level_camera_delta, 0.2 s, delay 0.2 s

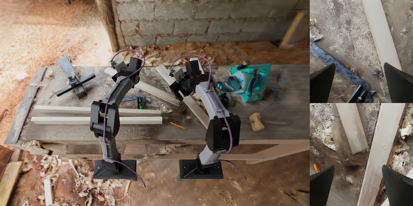R 138 809 481, -35 85 39, 70 -4 71, 77. L -186 822 569, -48 67 56, 71 -7 70, 78. Camera 953, -1 89 46, 100 1 0

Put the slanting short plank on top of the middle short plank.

R462541525502476501495 L515522554518473502494
